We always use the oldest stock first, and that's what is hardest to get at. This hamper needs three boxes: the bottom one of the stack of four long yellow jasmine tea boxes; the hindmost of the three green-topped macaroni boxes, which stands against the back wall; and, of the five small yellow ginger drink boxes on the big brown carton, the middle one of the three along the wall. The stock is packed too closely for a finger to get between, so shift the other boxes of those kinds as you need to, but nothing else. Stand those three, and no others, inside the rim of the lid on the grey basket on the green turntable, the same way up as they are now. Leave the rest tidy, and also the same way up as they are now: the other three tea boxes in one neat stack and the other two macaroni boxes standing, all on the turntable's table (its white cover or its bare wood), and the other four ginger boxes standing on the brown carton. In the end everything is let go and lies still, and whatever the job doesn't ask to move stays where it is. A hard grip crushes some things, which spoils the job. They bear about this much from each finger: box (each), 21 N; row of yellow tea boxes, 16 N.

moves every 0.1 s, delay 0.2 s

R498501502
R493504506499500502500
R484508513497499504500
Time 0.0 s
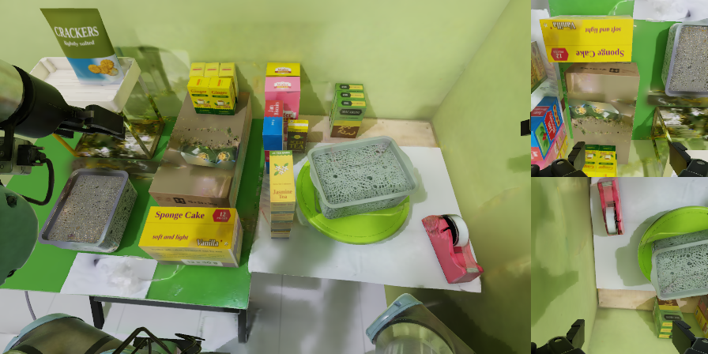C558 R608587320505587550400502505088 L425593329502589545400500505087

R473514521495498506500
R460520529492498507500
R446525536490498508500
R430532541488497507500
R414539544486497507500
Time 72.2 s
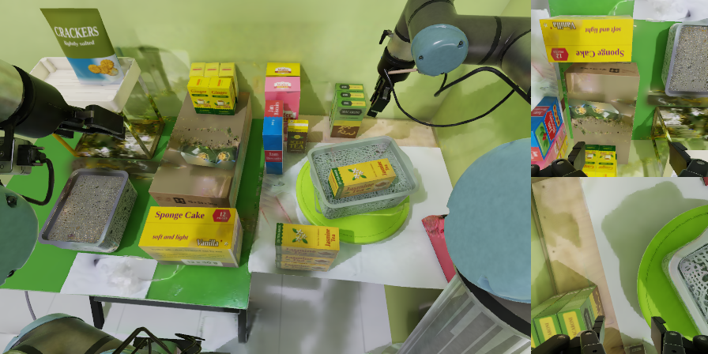C558 R572643393491599506465502406051 L425593329502589545400500505087

R542536558501515507500
R531527541501510505500
R520517525500506503500
R511510513500503502500
R506505507
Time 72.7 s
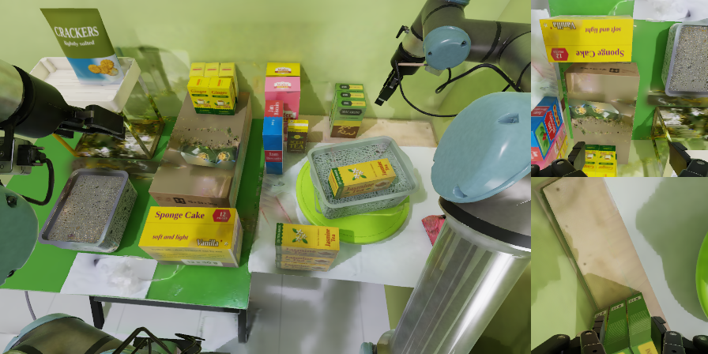C558 R585654413485598509450500414051 L425593329502589545400500505087

R503503503
R502503502
R501502501
hold
hold
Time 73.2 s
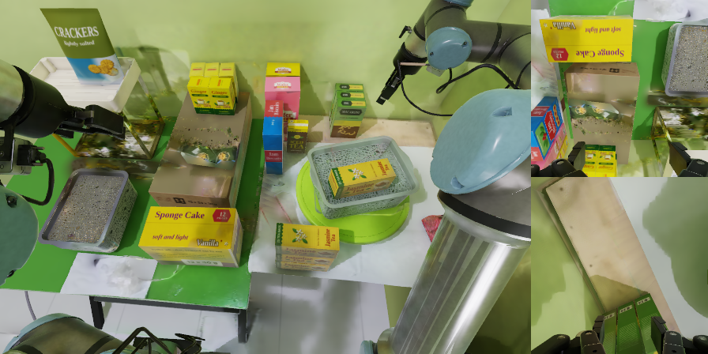C558 R587656416483598510448500415051 L425593329502589545400500505087

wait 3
R500522501
R499571503
R498619500
R498609499
R496605495
R497572495
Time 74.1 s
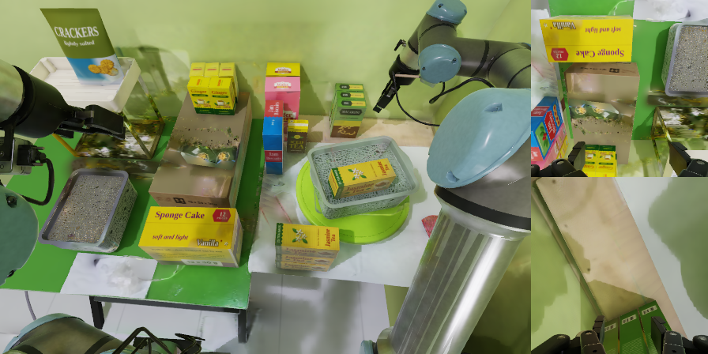C558 R587669417483598510448500415051 L425593329502589545400500505087

R497546495
R498526497
R499513498
R499507499
R499504499
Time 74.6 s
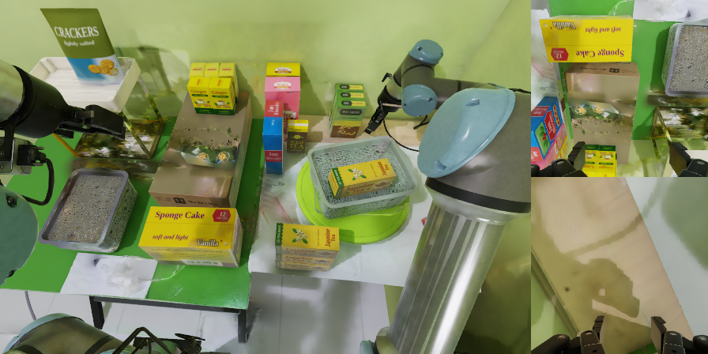C558 R587690416483598510448500415051 L425593329502589545400500505087

R499502499
hold
hold
hold
hold
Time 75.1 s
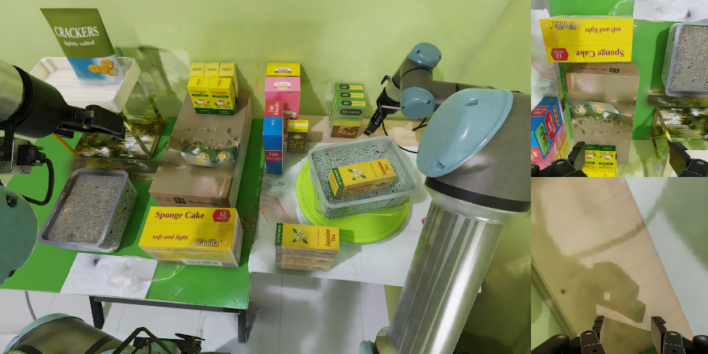C558 R587692416483598510448500415051 L425593329502589545400500505087

hold
R496500501503507503500
R493502502506514506500
R489503503508520510500
R488503504510524512500
R485501503509521511500
R483500503508517509500
R481498503507512508500
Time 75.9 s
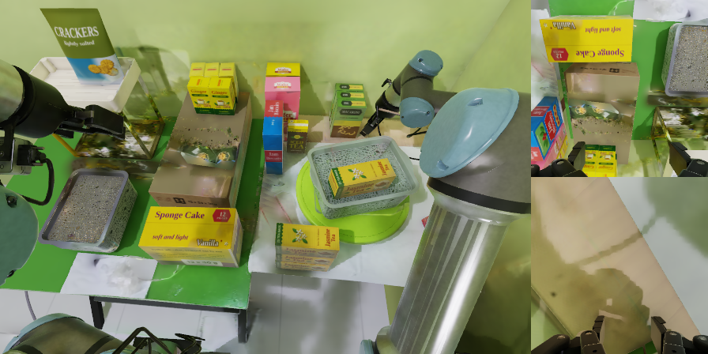C558 R584693416479596518436500423051 L425593329502589545400500505087

R480498503506509506500
R480498503505506505500
R481498503503504503500
R483498503502503502500
R483498502
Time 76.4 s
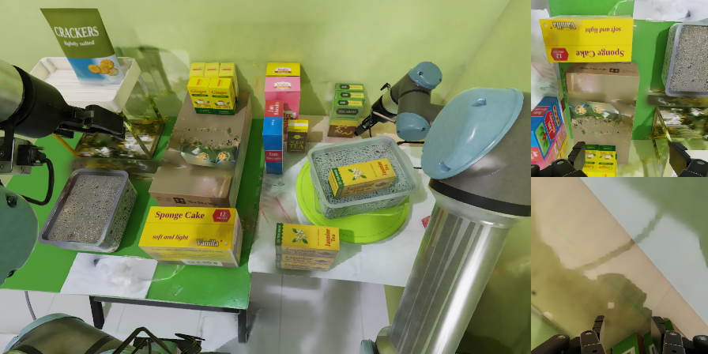C558 R579693417474593527426500432051 L425593329502589545400500505087

R484498502
R484499502
R484499501
R485500501500499500500
R485500500
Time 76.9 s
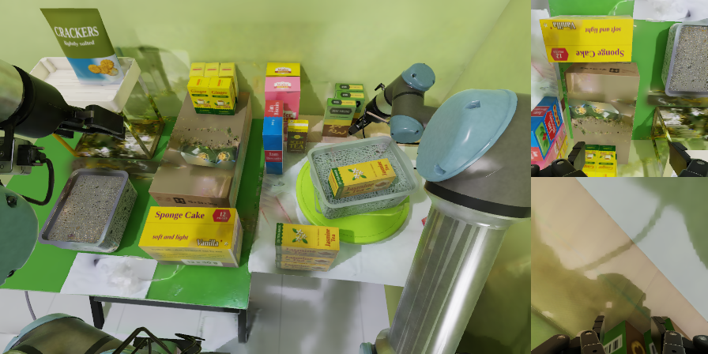C558 R573693417474592529425500434051 L425593329502589545400500505087

R485500500500497500500
R484500500500497500500
R484500499500496500500
R484500499500496500500
R484500499500496500500
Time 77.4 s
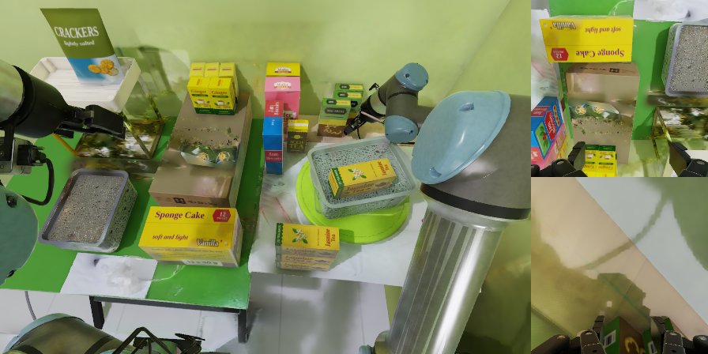C558 R569693417474592529426500433051 L425593329502589545400500505087

R485500499500495500500
R485500498500495500500
R485500498500494500500
R485500498500494500500
R484500498500494500500
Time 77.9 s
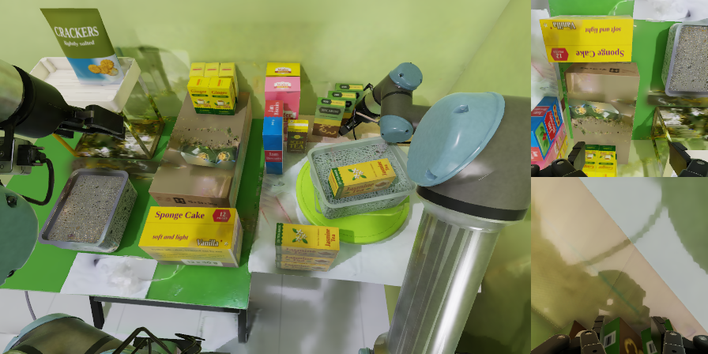C558 R565693417473592527429500429051 L425593329502589545400500505087

R484500498500494500500
R485500498500493501500
R485500498500493501500
R485500498500493501500
R485500498500493500500
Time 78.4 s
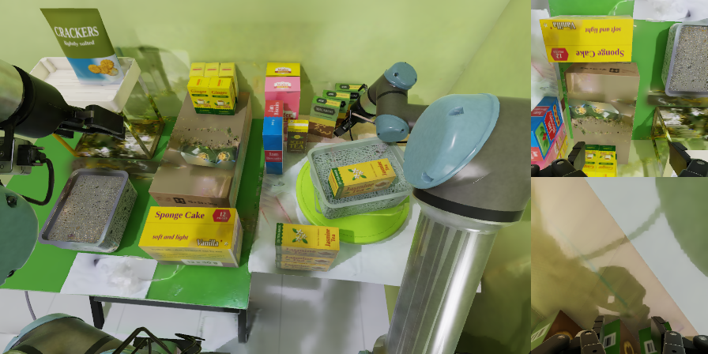C558 R561693416471592526434500425051 L425593329502589545400500505087

R485500498500492500500
R485500498500492500500
R485500498500491500500
R485500498500491500500
R486500498500491500500
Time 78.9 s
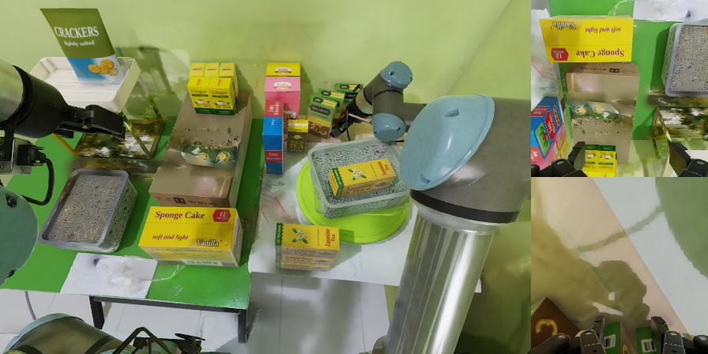C558 R557693415469592523440500420051 L425593329502589545400500505087

R486500498500491500500
R488500498500492500500
R490500498500493501500
R492500499500495501500
R494500500500496501500
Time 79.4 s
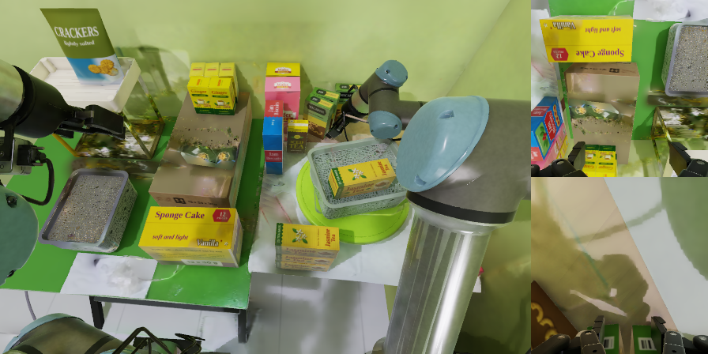C558 R553693414467592520447500415051 L425593329502589545400500505087

R502500501500500500500
R510500502501503500500
R512500502501504500500
R518499502501506500500
R521499502501507501500
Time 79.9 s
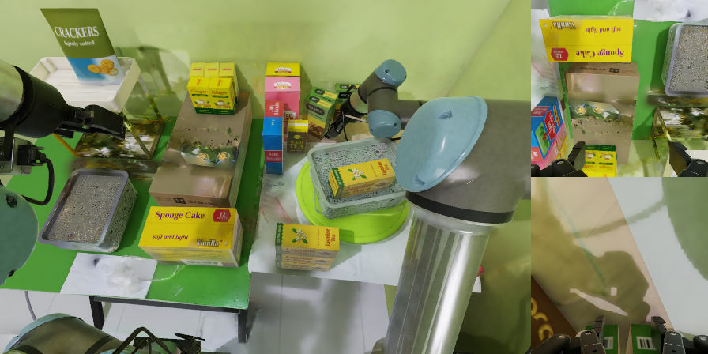C558 R552693414466592520449500414051 L425593329502589545400500505087

R519498502500507501500
R521498503500507501500
R522498503500508501500
R519498503501507500500
R521498503501507500500
